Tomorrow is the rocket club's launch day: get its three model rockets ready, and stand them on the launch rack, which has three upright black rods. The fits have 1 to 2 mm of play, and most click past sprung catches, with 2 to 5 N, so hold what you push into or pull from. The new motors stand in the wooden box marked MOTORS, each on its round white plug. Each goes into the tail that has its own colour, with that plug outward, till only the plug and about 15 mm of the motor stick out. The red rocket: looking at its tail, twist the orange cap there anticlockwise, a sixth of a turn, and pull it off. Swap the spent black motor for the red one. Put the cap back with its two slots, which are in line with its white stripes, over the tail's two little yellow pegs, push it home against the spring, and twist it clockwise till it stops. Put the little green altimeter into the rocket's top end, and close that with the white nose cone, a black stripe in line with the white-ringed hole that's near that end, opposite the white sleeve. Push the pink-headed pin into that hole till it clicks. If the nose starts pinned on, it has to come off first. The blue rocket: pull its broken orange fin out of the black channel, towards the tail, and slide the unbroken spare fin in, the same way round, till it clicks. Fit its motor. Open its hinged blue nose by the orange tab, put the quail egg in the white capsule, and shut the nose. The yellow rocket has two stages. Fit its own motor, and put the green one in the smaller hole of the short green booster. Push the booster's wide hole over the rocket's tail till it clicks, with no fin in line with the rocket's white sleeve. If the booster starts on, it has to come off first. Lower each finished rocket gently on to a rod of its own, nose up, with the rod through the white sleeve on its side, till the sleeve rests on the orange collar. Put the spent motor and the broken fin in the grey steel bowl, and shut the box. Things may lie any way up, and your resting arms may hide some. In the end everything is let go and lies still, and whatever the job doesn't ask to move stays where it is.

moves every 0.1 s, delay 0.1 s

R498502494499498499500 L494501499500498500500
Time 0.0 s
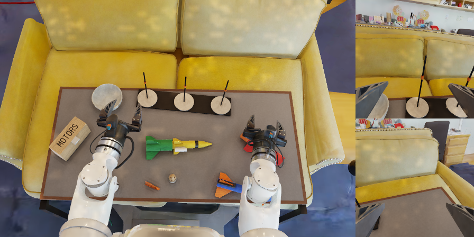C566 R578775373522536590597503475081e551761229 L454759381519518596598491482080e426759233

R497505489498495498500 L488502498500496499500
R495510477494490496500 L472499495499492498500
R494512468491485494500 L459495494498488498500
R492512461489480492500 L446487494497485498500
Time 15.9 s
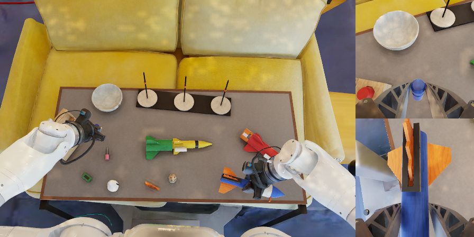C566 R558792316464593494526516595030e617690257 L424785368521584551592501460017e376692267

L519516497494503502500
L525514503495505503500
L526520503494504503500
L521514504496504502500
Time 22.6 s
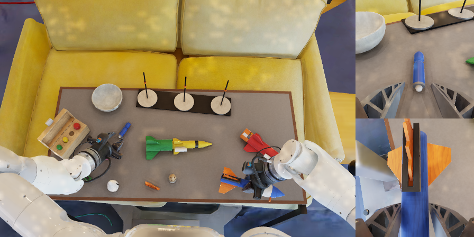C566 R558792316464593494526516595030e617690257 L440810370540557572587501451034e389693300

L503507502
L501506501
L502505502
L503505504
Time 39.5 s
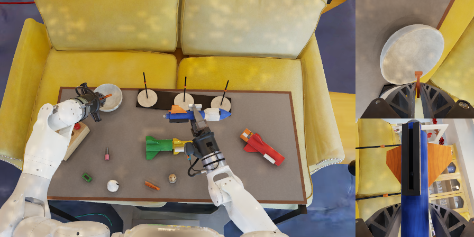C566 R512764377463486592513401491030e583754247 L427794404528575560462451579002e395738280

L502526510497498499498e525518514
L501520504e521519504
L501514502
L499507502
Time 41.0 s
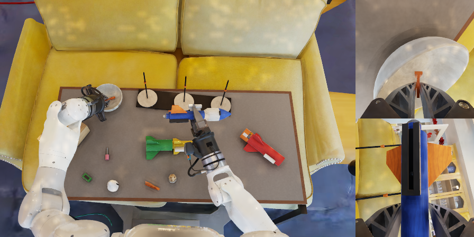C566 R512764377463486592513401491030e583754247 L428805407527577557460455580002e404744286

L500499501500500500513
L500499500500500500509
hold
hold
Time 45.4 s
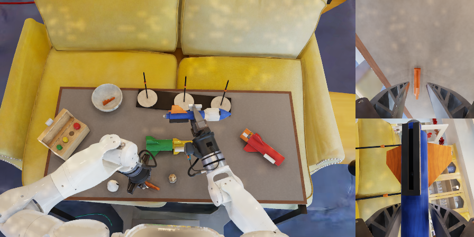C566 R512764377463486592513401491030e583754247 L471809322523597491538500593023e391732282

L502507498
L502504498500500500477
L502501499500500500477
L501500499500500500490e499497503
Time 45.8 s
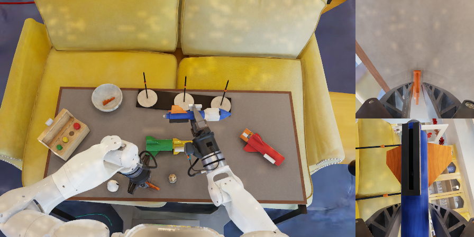C566 R512764377463486592513401491030e583754247 L472811322523597491538500593010e391732282

Le499497503
hold
hold
hold
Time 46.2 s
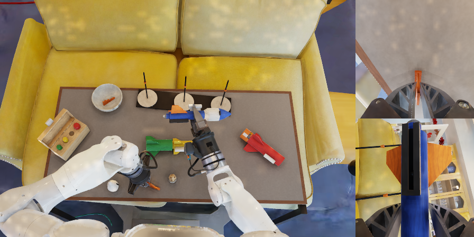C566 R512764377463486592513401491030e583754247 L472811322523597491537500593002e391732282

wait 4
R501502502499501500490 L500494500
R501503504497503499490 L500488500
R502505507491505499490 L500480503504500500498
R501505509488506499490 L500475505507500499498
R502504511485509499490 L498471517515499497498
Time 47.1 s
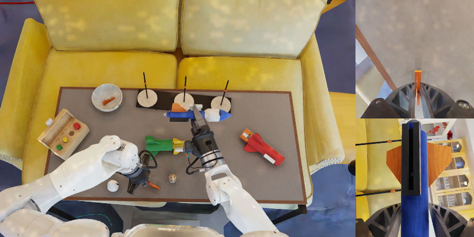C566 R513768379468496595511401500030e582754247 L472805322523597494537497593002e389729281

R502505512481511499490 L496469528523498495498
R499502511484509500490 L493467536527498495498
R499500510487507500490 L492467541528499495498
R500502508491505499490 L492468545528499495498
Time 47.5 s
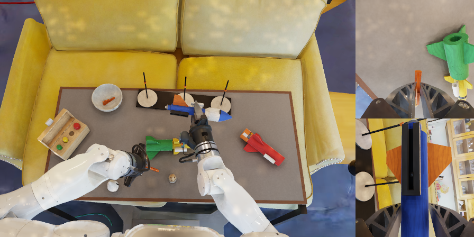C566 R514771382481519596512403521030e579756251 L471794333529593522534468589002e382721274

R499498507496503500490 L492469546528498495498e491483477
R500500504 L493471547528498494498e495491481
R500499502 L493472548528498494498
L493475547528497495498
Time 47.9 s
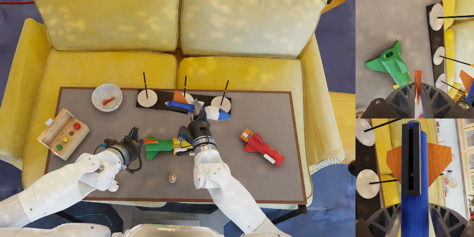C566 R515772385485528595514405530030e576757256 L469780354537572559526431568002e378713265

L495477545528497495498
L502482539526498495498
L504486536526498495498
L512494522520498495498
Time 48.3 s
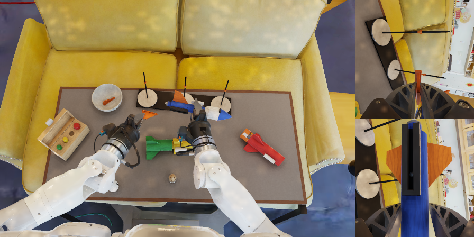C566 R515772385486528595514405530030e576758256 L469767376540532586516405528002e381722263

L517503509513498497498
L519503502507499498498
L515503500
L508501499
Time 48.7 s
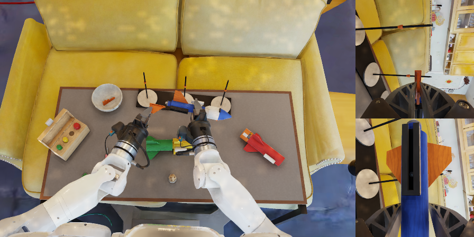C566 R515772385486528595514405529030e576758256 L476766379540515591510401512002e387734263

L503501500
hold
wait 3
L502499500499500501498
L504498499498499501498
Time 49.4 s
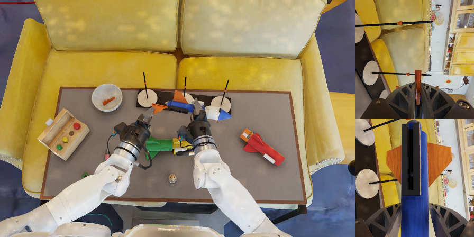C566 R515772385486528595514405529030e576758256 L477767379539515591511401512002e388736263

L506495499
L507497499500500501498
L506499499
L507499499
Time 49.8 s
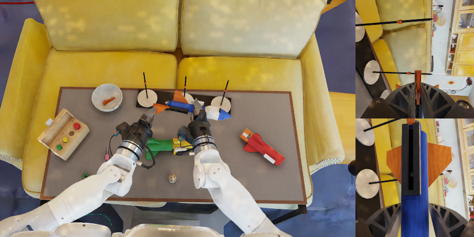C566 R515772385486528595514405529030e576758256 L479766379538517591512402513002e389736264

L507499499
L508499499
L508500498
L509500498
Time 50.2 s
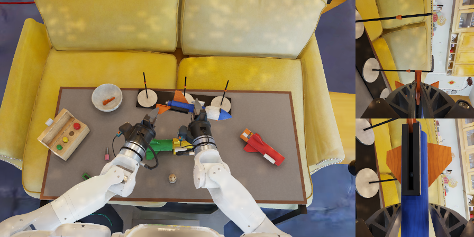C566 R515772385486528595514405529030e576758256 L482766379538517591513402513002e390738265

L506500499
L505499500
L506500500
L506500499
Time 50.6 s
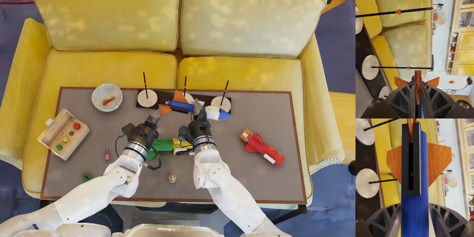C566 R515772385486528595514405529030e576758256 L484766378538517591513402513002e392739265

L506500499
L506500499
L507500499
L506500499
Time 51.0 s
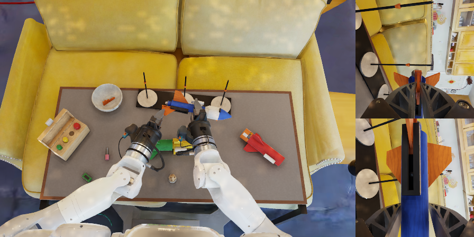C566 R515772385486527595514405529030e576758256 L487766377538517591512402513002e393741266

L507501499
L506501500
L506500500
L506500500
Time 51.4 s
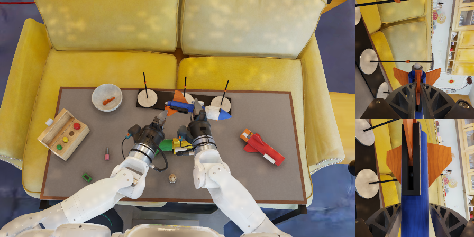C566 R515772385486527595514405529030e576758256 L489766377539517591512402513002e395743267

L506500499
L506501499
L507501499
L508501499
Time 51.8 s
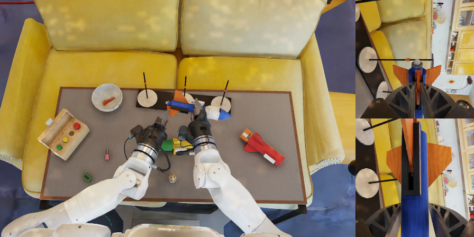C566 R515772385486527595514405529030e576758256 L491767377538517591512402513002e396744267

L506500500
L507500500
L506500499e507507498
L506500499e507507498
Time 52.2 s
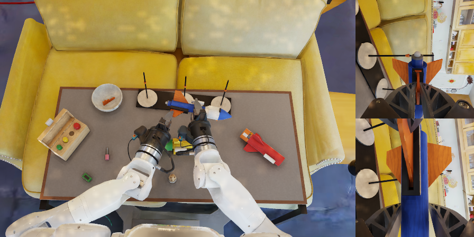C566 R515772385486527595514405529030e576758256 L494767376538517591512402513002e398745268

L507500499
L507500499
L507500499
R497500499 L508500498
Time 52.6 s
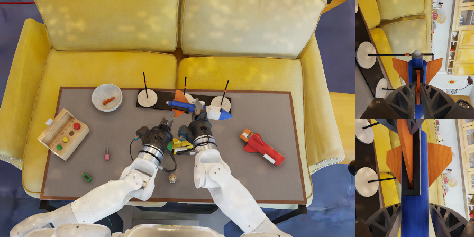C566 R516772385487528595514405529030e576757256 L495767376537517591513402513002e400747268

R496500499 L509501498
R496500499 L510501497
R495499498 L510500497
R494499498 L511500496
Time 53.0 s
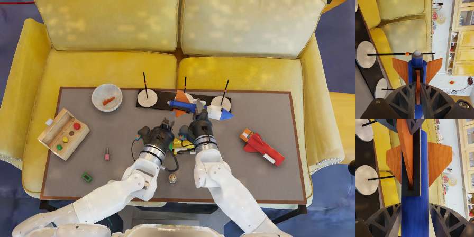C566 R517772386488528595513405529030e577757256 L496767377537517591513402513002e401748268

R493499498 L510500496
R492499497 L509500496
R492499497 L500500500500500500498
R492499497
R492499497
R492499497
R496500499500499500490 L501500500500500500516
R500500500 L501500500500500500516
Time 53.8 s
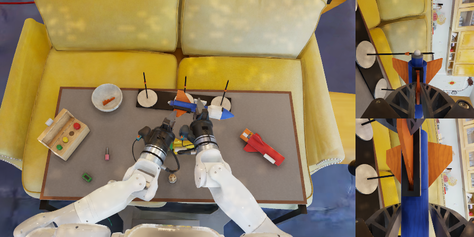C566 R517772386488528595513405529030e577757256 L497767377536517592513402513004e401749268

R502500501 L497499495500500500511
R505498502 L492498492
R503498500502501498490 L486497486500501500500
R502498499504499497490 L482496482
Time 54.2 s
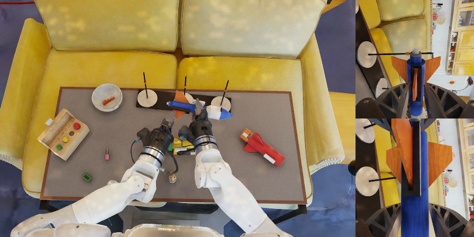C566 R516772385487527595513405529030e577757256 L495767374537517592513402513017e399746267

R500498497509496493490 L487493483503509502500
R500498496512494489490 L493490486505517503500
R499500494515491486490 L497487492507522505500e473464495
R499498494519489483490 L503483495508525506500e479469502
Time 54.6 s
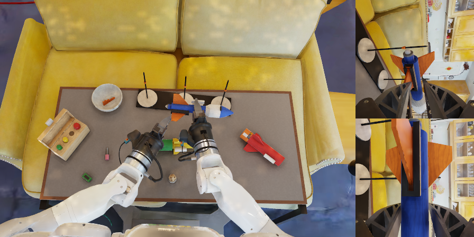C566 R515769384481515597499401515030e580755254 L492763368553513584517402504017e389736263

R500501494519489482490 L505481500508526506507
R499500495519489482490 L508479503509526506507
R500498497520489482490 L511477506509526506507
R500497498521489482490 L513477507509526506500
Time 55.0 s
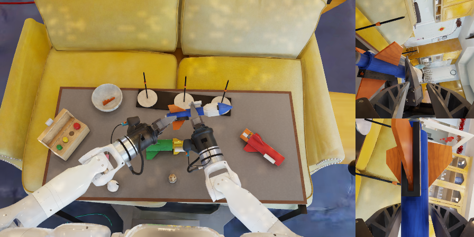C566 R513768381466495594473405485030e587751254 L497755365581509557522404485024e384728268

R500498497521489482490 L515474508509525505505
R500498497521489482490 L516474507509525505500
R501498498520489482490 L515476506507521504500
R501498499520490482490 L513478507506517504500
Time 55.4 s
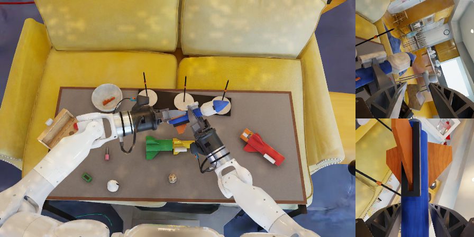C566 R511767379446480582455424452030e590749259 L504745366596511524519408465029e390730282

R500497498521490483490 L510485504504512503500
R500497498521489483490 L506488503503507501500
R501497499521489482490 L502496501501503500500
R501496499521489482490 Le496490505
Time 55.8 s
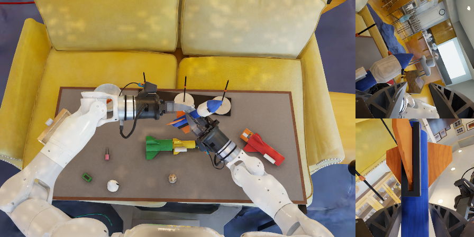C566 R509766376427475564450455426030e591746266 L508739367599513509516411457029e395729292

R500496498521489482490 Le494488504
R501496498521489482490 L499502500
R501496498521489483490
R500496498521489483490
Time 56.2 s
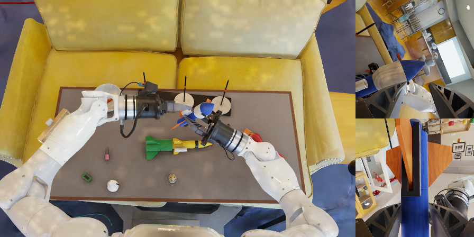C566 R508765374411482543458493410030e592742275 L508739367599513509515411457029e394727293

R498495497521489483490
R498494497521489484490 Le496489503
R500494498518491486490 Le495488503
R500495498515493488490
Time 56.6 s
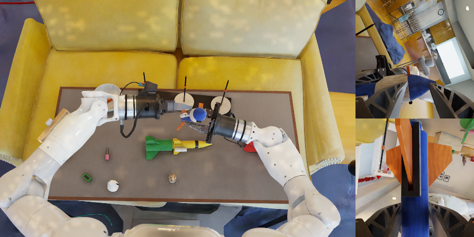C566 R506764371403496524476528407030e593738282 L508739367599512509515411457029e394725294

R499495498511495492490
R499495498507497496490
R500496499503499498490
R501497501 Le498493502
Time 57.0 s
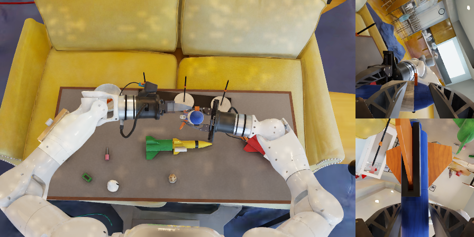C566 R505763370402505517486541410030e594735285 L508739367599513509515411457029e393724294

R501497502 Le498494502
R501498502
R501498502
R501498502
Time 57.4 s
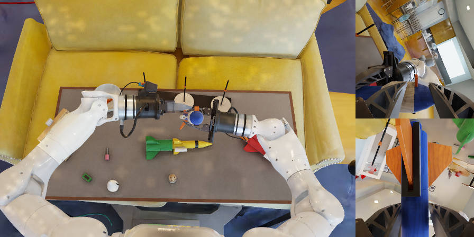C566 R505763370402505517487541410030e594735284 L508739367599513509515411457029e393723294

R501498502
R501499502
hold
hold
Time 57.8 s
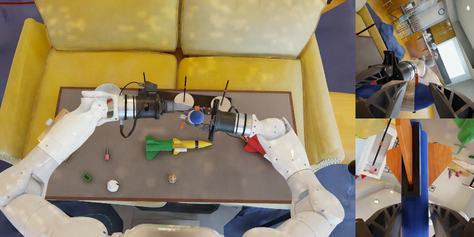C566 R505763370402505517486542410030e594734285 L508739367599513509515411457029e393723294

hold
L503501501
L506502501
L509503501
L510502501
L509502501
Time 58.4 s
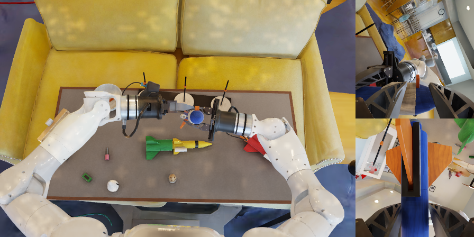C566 R505763370402505517486542410030e594734285 L510740367599512509515411457029e394723295

L508502501499500500500e502496506
L505502501e501495505
L505503500
L506502501
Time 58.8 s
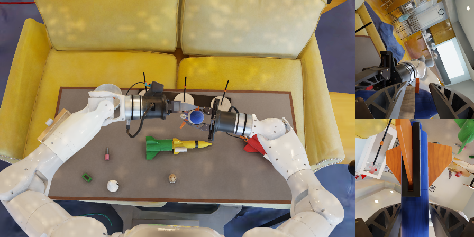C566 R505763370402505517486542410030e594734285 L513740367599512509515411457029e395723297

L506500500
L503500500500500500494
L501501500500500500494
L501500499500501500488
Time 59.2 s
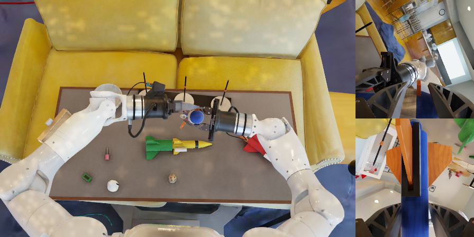C566 R505763370402505517486542410030e594734285 L514740368599513509515411458026e395723298

L502500499500501500488
L501501500500500501489
L501501500500500501492
L500499499500500500493
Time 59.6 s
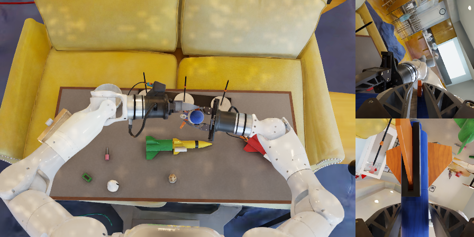C566 R505763370402505517486542410030e594734285 L514741368599513509516411458009e395723298

L500500500500500500495
hold
hold
hold
L500501500500500500504
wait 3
L500499499503500500500
L500498498505501501500
